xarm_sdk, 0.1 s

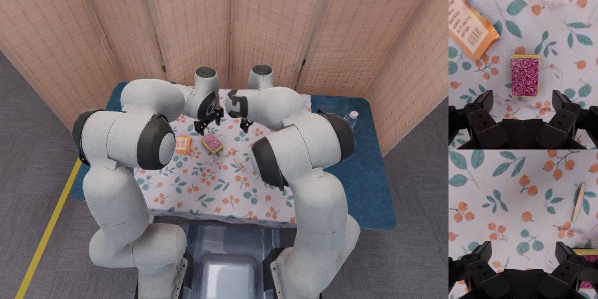R 565 -95 136, 0 0 -100, -67 74 0, 85. L 539 98 144, -1 0 -100, 67 -75 -1, 78. Camera -136 12 1105, 51 2 -86, 3 -100 0
right.set_servo_cartesian([564.9, -95.2, 136.2, 179.8, -0.1, -137.9])
right.set_gripper_position(850)
left.set_servo_cartesian([538.9, 97.9, 143.6, -179.6, 0.1, 41.7])
left.set_gripper_position(777)

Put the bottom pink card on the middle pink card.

right.set_servo_cartesian([564.8, -95.1, 136.1, 179.8, -0.2, -137.9])
right.set_gripper_position(848)
left.set_servo_cartesian([541.5, 96.9, 142.7, -179.6, 0.3, 41.7])
left.set_gripper_position(778)
